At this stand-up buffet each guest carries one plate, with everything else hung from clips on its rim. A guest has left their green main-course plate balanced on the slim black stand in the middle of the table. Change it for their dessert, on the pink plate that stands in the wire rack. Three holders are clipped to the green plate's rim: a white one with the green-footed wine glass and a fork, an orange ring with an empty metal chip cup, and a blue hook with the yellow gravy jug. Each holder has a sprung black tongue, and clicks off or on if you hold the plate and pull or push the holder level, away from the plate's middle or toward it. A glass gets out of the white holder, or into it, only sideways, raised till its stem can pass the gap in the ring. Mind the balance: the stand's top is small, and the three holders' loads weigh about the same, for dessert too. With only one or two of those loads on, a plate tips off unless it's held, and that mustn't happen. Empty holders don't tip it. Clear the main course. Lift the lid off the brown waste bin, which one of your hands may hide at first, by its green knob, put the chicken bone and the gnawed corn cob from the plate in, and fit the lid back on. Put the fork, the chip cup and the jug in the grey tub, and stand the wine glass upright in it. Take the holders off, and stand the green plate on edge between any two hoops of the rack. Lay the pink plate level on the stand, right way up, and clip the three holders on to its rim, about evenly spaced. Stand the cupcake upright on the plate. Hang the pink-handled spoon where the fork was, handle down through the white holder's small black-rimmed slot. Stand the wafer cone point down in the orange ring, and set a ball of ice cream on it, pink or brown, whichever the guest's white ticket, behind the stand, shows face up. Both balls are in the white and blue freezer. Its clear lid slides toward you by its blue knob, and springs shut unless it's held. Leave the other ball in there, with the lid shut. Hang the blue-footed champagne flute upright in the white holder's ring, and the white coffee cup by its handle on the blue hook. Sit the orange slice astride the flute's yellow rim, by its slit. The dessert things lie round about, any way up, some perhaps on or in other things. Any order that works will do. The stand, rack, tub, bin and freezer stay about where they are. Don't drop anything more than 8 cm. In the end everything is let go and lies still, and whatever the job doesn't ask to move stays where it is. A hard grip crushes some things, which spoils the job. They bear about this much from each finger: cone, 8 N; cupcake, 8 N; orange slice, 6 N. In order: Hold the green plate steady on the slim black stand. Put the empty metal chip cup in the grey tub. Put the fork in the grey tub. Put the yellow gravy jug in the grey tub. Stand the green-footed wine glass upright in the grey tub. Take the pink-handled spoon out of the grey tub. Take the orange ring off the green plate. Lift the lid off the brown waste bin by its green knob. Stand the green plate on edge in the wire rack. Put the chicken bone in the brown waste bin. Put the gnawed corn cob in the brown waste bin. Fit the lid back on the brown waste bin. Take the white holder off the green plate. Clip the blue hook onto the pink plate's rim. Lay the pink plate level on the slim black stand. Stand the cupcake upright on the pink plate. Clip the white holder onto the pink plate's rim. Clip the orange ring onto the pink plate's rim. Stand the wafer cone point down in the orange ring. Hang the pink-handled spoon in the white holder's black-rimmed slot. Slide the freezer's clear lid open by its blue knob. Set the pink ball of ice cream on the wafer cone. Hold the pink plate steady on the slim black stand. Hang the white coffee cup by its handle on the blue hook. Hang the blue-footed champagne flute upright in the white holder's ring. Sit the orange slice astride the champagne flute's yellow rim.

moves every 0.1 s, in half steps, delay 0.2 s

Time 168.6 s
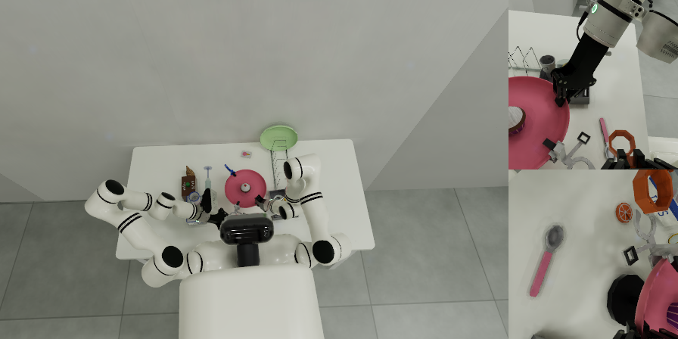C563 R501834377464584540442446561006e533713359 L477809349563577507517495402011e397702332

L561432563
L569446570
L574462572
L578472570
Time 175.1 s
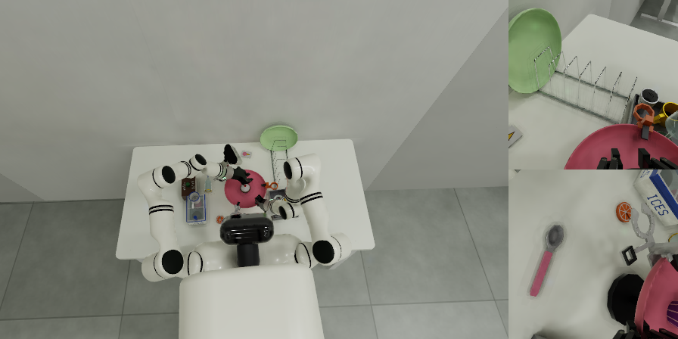C563 R501834377464584540442446561006e533713359 L487819403555579527555490417027e423714349

L383520523493452504506
L385520522497456506506
L385522518496456505500
L383522519496456505500
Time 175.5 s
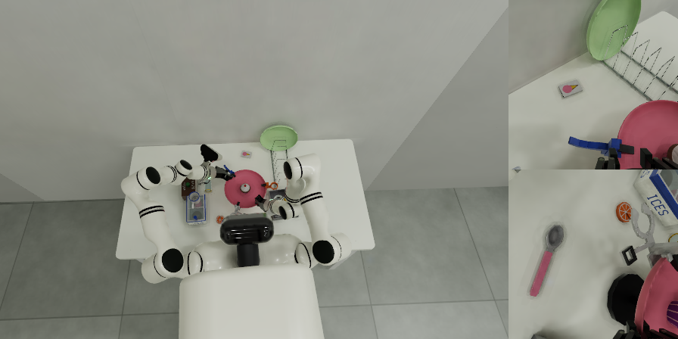C563 R501834377464584540442446561006e533713359 L464822408541582540580488442032e414712346

L385528518497454506500
L389530518496454509500
L390538515494454510506
L393540520495454512506
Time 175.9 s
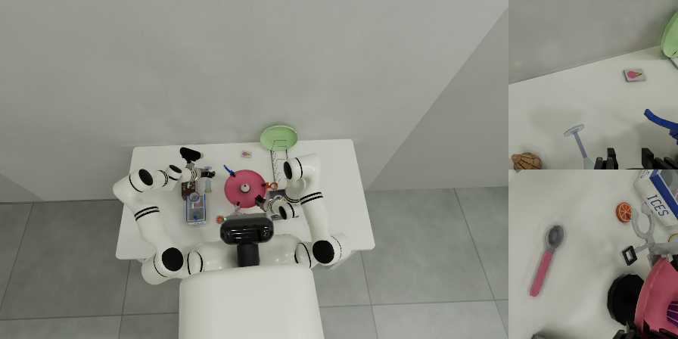C563 R501834377464584540442446561006e533713359 L439828412522585548596491473033e412713345

L398546518493454513500
L405550517491454514500
L453530509496476509500
L499510503
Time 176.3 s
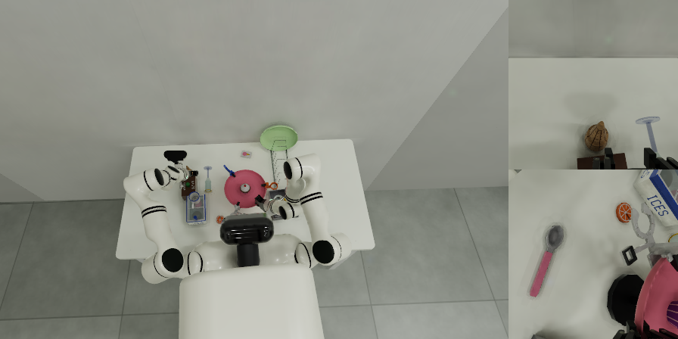C563 R501834377464584540442446561006e533713359 L415837416496588547599499510038e419716348

L504502500
hold
hold
L505522504516500501500
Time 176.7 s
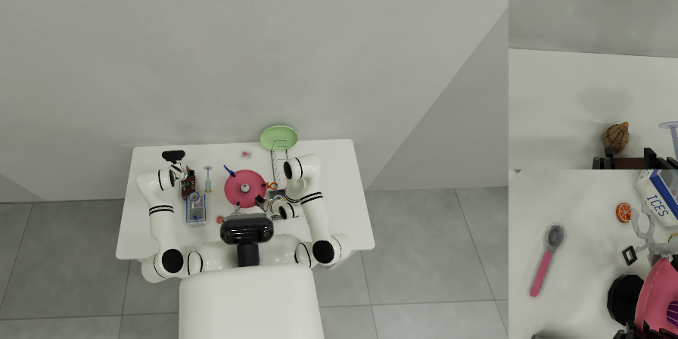C563 R501834377464584540442446561006e533713359 L415838417495588547599500511038e421722349

L499516514523500501500
L481522519535492502500
L481520533528496506500
L490538512506498499500
L499526523
